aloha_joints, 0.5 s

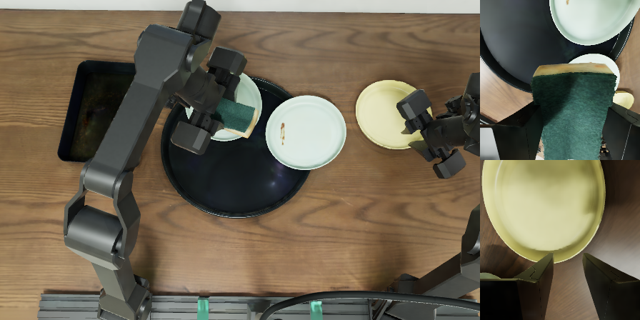R joints -20 105 70 -43 -18 35, 368 -330 77, 30 22 -93, -74 -56 -37, 27. L joints -19 108 109 -81 19 -85, 346 72 223, 4 -36 -93, 89 -40 20, 39. Camera 22 42 900, 33 0 -94, 1 -100 0
[-0.332, 1.887, 1.896, -1.407, 0.331, -1.479, 0.45, -0.357, 1.840, 1.223, -0.745, -0.318, 0.608, 0.32]

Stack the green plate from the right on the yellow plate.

[-0.332, 1.887, 1.896, -1.407, 0.331, -1.479, 0.00, 0.085, 1.771, 1.238, -0.874, -0.173, 0.501, 0.33]
